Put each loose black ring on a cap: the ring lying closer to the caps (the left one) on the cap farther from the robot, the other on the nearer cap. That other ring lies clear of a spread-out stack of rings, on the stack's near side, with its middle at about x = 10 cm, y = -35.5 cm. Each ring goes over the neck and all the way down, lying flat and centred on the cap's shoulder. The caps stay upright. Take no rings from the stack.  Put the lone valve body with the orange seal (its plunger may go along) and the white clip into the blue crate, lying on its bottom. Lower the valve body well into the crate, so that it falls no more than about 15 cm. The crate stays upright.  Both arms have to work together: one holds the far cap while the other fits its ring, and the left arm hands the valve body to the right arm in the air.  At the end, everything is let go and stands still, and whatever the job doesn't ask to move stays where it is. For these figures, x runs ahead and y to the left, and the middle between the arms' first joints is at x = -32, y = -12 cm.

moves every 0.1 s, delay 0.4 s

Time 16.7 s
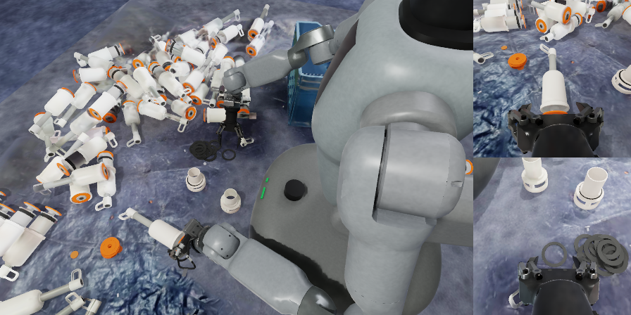C554 R492750443492588454402500518076e572634460 L448738337443576531549501587096e557649259

R502507497 L493517504
R501505499 L496511502
R501504499 L498506502
R501503500500500500472 L501503502500500499460
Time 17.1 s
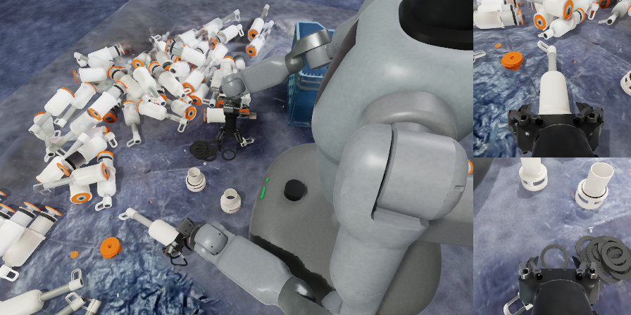C554 R491755439492588454402500518076e570636457 L441747341443576531549500587096e549652265

R501502500500500500472 L501502501500500499460
R501501501500500500481 L501501501500500500465e496498496
R501502501500500500486 L501501500500500500484e496498496
R502502501500500500486 L501501500500501500486
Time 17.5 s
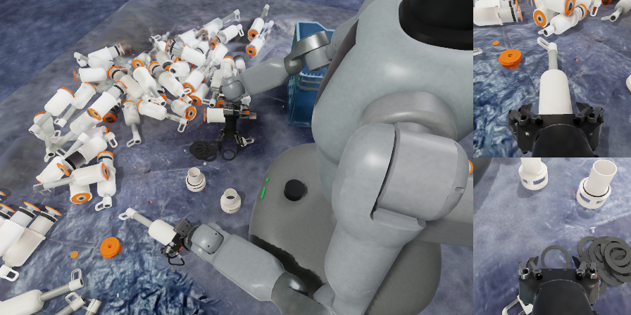C554 R491757439492588454402500518072e569637456 L439751342443576531549501587090e546653268

R502502501501500500486 L501501500500501500486
R502502501 L501501500500500500486
R503502501
R503502501
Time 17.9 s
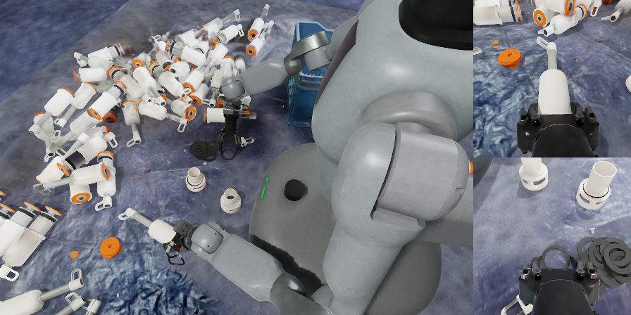C554 R491756438492588453402500518063e569637456 L439751342443576531548500588065e545653267

R503502501
R503502501
R503502501
R503502501
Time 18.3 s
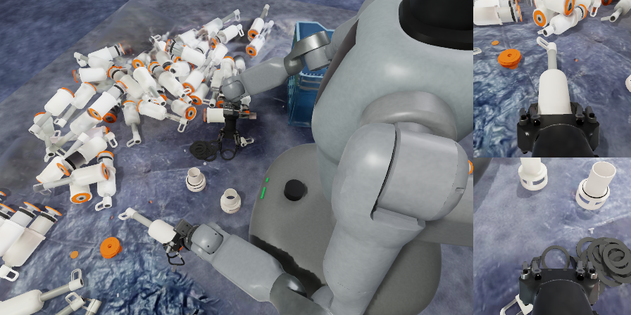C554 R491756438491588454402499517063e569636456 L439751342443576531548500587065e545653267

R503502501
R503502501
R503495501 L501495499
R503489500 L501489499
R501475487498501500490 L499471500
R499465474497502501490 L496456502
R501461458496501502490 L495440508502503501490
R501459448495501502490 L497433513502504500490e492488477
R501459443495501502490 L499433525504509499490e477485476
R501459443495502503490 L504439538505516496490
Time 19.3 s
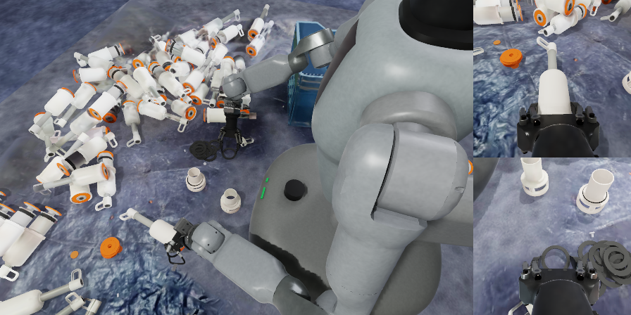C554 R492751435491588453402501520063e574635459 L441746341445578530548500588065e546652264

R501464440493503504490 L507451546506520494490
R502470438492504503490 L506461547505522494490
R502481441491504503490 L513473550505523492490e425458496
R501487442490504504490 L510478546505523492490
